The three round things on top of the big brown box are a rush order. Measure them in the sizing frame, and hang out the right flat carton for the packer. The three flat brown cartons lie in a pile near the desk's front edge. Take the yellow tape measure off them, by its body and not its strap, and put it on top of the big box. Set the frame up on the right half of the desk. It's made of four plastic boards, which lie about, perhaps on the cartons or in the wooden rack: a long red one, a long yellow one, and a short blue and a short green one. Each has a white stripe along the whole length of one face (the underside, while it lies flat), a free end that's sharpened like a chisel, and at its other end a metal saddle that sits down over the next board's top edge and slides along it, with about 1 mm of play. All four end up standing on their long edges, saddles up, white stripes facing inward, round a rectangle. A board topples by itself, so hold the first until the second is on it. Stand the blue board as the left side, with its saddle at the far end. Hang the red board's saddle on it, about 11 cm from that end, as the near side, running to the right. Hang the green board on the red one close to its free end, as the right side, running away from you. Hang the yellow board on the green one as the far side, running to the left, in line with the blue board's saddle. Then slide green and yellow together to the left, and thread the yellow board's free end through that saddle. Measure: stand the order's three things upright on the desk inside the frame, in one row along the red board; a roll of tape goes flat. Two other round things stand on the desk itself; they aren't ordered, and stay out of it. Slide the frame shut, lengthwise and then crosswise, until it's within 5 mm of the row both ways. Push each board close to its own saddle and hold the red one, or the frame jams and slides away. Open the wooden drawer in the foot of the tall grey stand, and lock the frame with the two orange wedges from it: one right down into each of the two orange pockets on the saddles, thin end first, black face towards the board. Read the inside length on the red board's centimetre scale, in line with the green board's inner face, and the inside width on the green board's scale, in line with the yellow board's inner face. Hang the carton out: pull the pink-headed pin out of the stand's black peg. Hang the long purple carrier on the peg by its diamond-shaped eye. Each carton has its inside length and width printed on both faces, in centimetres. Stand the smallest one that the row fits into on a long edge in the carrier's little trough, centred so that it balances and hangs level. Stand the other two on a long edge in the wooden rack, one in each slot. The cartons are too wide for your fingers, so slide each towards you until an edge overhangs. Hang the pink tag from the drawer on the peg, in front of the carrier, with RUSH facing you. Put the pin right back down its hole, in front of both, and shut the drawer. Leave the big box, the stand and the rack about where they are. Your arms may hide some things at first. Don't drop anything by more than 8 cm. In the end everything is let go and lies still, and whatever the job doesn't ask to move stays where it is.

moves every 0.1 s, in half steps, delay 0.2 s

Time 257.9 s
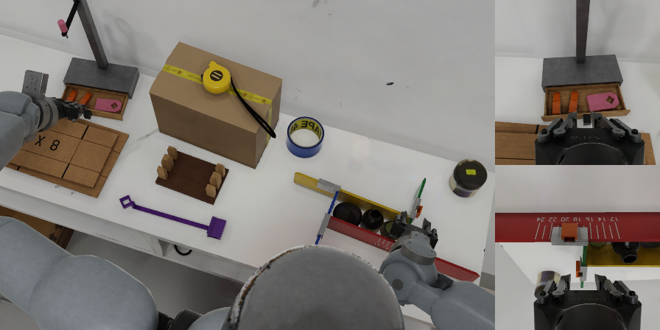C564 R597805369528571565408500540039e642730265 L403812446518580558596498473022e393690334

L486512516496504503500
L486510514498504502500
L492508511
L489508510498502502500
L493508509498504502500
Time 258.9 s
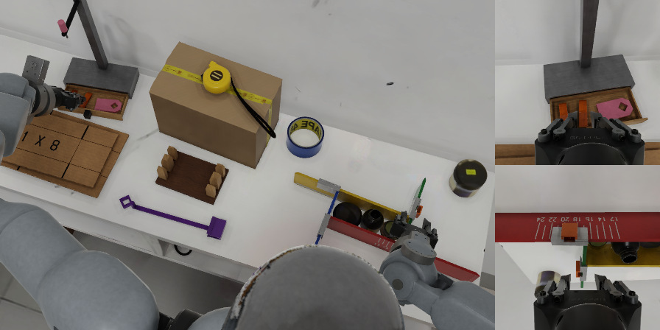C564 R597805369528571565408500540039e642730265 L401816453520582554594500466022e401696344

hold
hold
hold
L498504502
L501508506500502498500
L505510507
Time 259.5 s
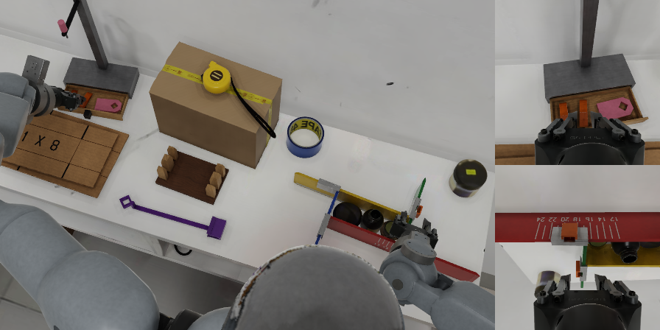C564 R597805369528571565408500540039e642730265 L400816453520582553594500466022e401697344

L502510510
L501510508
L503508508
L503508508
L504510510
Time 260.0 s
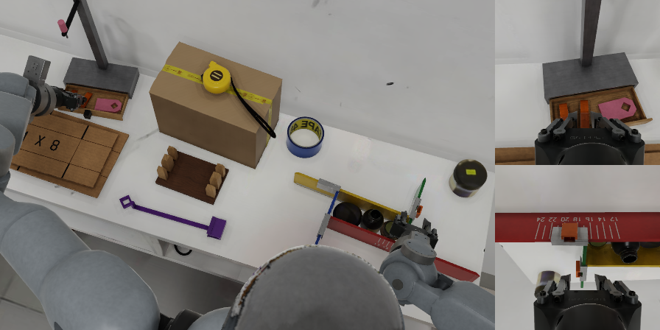C564 R597805369528571565408500540039e642730265 L401819455521582553594499465022e404700346

L506510509
L503508508
L503508508
L503510508
L505508507
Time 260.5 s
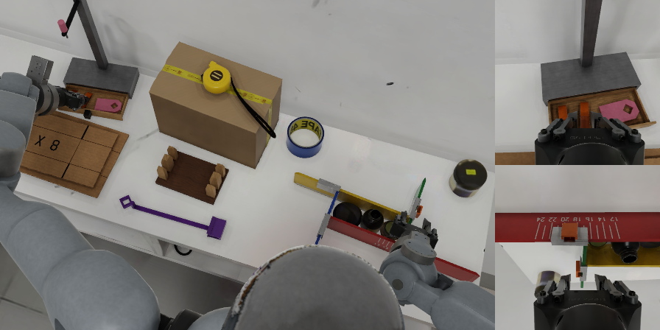C564 R597805369528571565408500540039e642730265 L401821456521582553594499465022e407703348

L501506504
L501506504
L503506504
L505506503
L504508501
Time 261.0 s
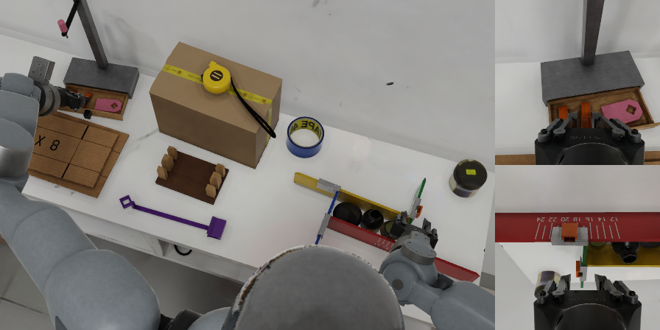C564 R597805369528571565408500540039e642730265 L401823457521582553594499465022e409705349

L504510501
L500500500
L500500500
hold
hold
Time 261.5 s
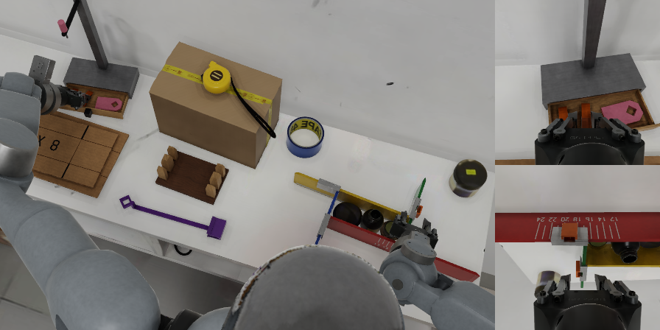C564 R597805369528571565408500540039e642730265 L402823459521582554594499465022e410706349

hold
hold
L502500500502500500494
L500500500502500500494
L500500498500500500489
L500500500500500500490
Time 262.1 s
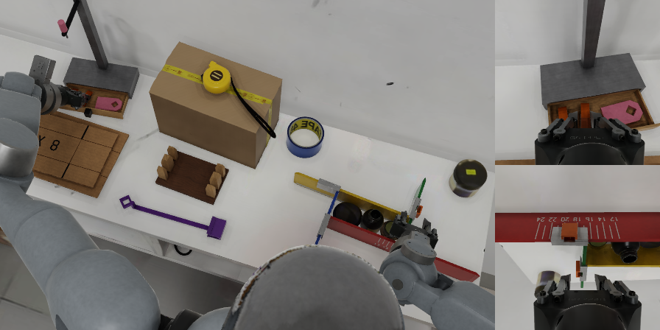C564 R597805369528571565408500540039e642730265 L402823459521582554594499465019e410706349

L500500500500500500492
L498500500500498500492
L498500500500498500495
L500500500500500500495
L500500500500500500504
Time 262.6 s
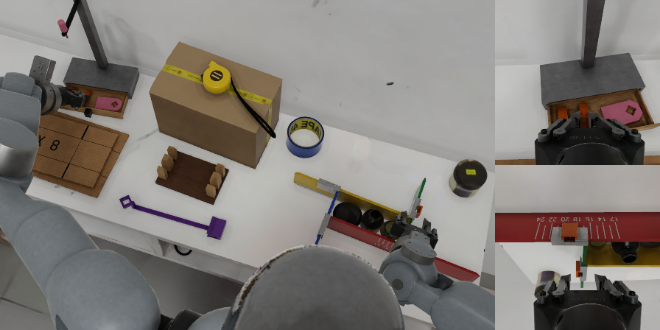C564 R597805369528570565408500540039e642730265 L402823459521582554594499465014e410706349

hold
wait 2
R465480498503502516488 L500476500
R432458493507506529488 L500452500
R414444496508506535492 L511442494506496489500
R414450494506506538500 L528448485513494478500
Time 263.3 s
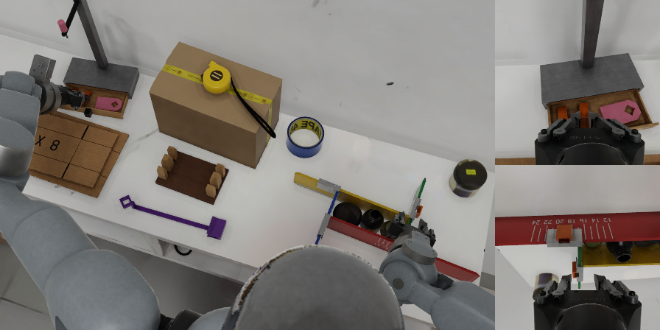C564 R593803369524572565409493541034e642730264 L401820458520582553594499465014e408704348

R423452498508504535500 L537464476516494471500
R429458499505504534500 L541472477515492467500
R453472500504502522500 L529488479509494478500
R454472503504502524500e490516489 L527486479509494478500
R441470501503504532500e490520486 L537478478513492469500
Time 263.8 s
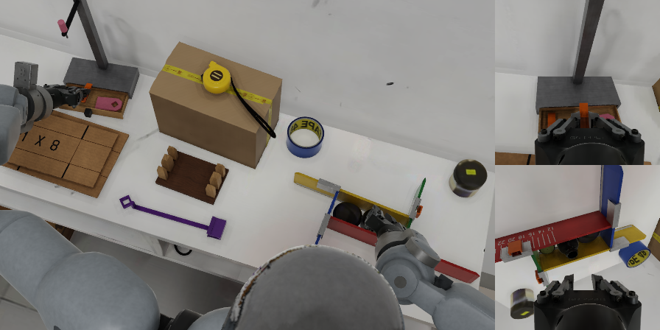C564 R574792368506573568418465544029e641732263 L406810455532570563594484470014e398697339

R456474503504502522500 L524490476509496480500
R456472501504500522500 L528492473509496480500
R441468501503502530500 L542480473511494470500
R456472503504502522500 L532492470507496479500
R456472501503502520500 L534492472507496479500
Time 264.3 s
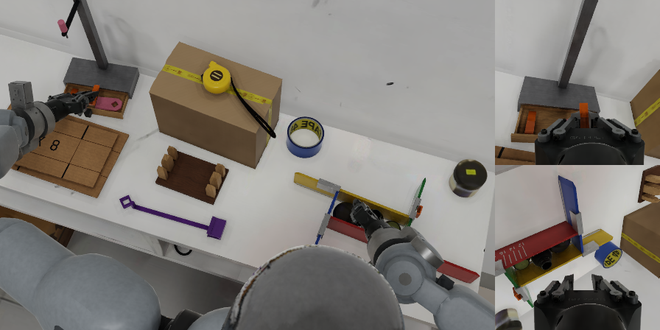C564 R561786368491571570429446545029e639735261 L414805450541556572591467473014e394696334

R443468501503502528500 L544484471510494472500
R447470501502500524500 L537494468507496479500e489508482
R453468500502502522500 L541492467505494479500e491508481
R441462500502502526500e475530498 L549486466508492474500
R441462500502500524500e475530496 L553492463506496475500
